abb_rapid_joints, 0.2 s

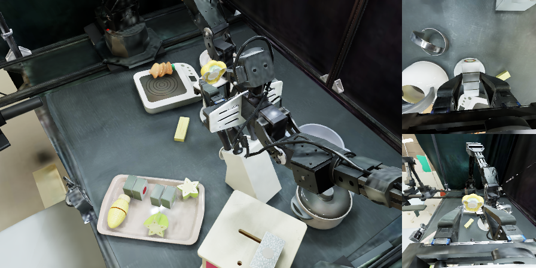R joints -1 -20 52 -1 -29 1, -4 -40 267, -1 100 -8, 100 1 -1, 44. L joints 13 15 17 0 48 -1, 93 65 50, 3 -17 -99, -97 -23 1, 37. Camera -290 -471 723, 33 55 -77, 86 -51 0
T_ROB_R: MoveAbsJ [-0.7,-19.6,51.7,-0.7,-28.7,1.1], vmax, fine, tool0;
T_ROB_R: g_MoveTo 44.5;
T_ROB_L: MoveAbsJ [12.9,14.7,17.3,0.0,48.4,-1.4], vmax, fine, tool0;
T_ROB_L: g_MoveTo 36.9;

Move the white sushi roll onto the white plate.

T_ROB_R: g_MoveTo 19.8;
T_ROB_L: MoveAbsJ [13.0,16.1,18.2,0.1,47.4,-1.3], vmax, fine, tool0;
T_ROB_L: g_MoveTo 18.3;
